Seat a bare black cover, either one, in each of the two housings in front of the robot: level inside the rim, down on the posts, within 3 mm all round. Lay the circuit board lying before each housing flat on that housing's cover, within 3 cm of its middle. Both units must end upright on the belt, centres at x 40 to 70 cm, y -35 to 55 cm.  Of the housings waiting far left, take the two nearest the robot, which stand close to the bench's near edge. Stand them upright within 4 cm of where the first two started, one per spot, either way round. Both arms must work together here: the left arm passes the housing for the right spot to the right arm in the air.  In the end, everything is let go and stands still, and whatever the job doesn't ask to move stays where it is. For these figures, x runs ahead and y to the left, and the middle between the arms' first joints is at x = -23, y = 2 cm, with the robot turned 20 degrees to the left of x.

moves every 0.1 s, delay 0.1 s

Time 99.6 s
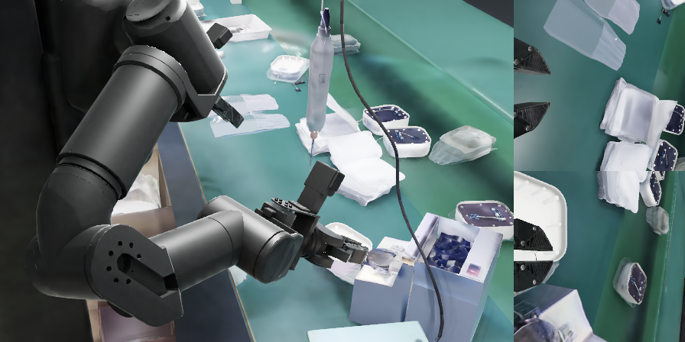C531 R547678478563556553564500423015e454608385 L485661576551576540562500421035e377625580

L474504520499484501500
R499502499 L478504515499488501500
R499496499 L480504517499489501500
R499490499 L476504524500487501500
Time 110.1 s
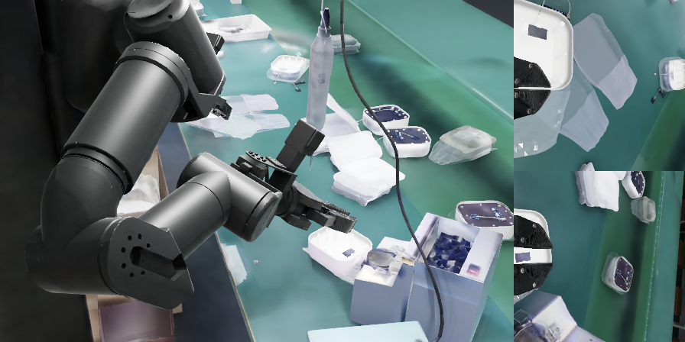C531 R541663481570556544553500415019e456603381 L480673605536569562586501449004e373625576

L517499464500512499497e504511487
L515499465500512499497
L515501463500514500497
L517499464500517500497
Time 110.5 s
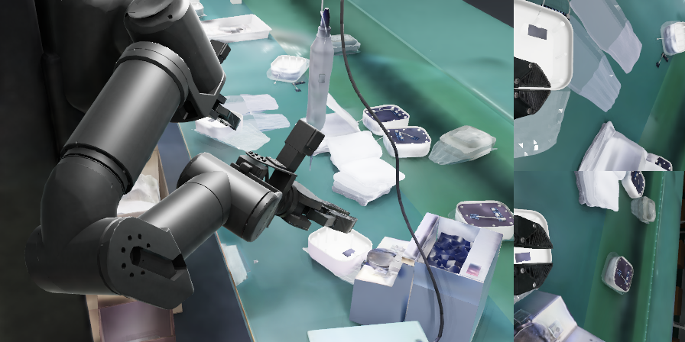C531 R541663481570556544553500415019e456603381 L487673592547569555576500435004e375628573

L512499474500513500497
L512498475500513500497e503501500
L514499469500517500497e504502501
L511498477500512499497
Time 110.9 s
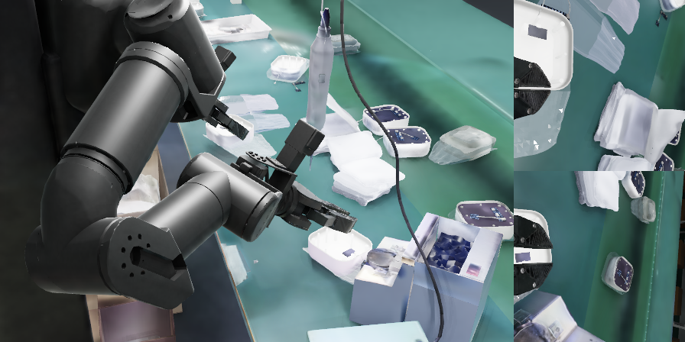C531 R541663481570556544553500415019e456603381 L492673580557570544561500421004e376628574

L511499478501512500497
L514500470501517500497
L511498477500513500497
L510498478500512500497
